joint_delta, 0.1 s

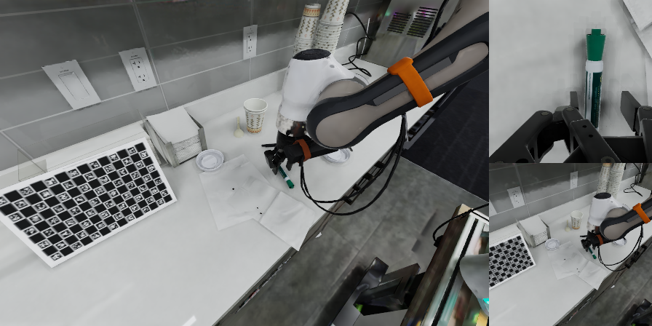R joints 11 22 8 -119 -6 142 43, 555 197 29, 0 0 -100, 33 94 0, 45. Camera 328 554 497, 51 -44 -74, -64 -77 1

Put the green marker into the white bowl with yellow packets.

R501502498485497518503501
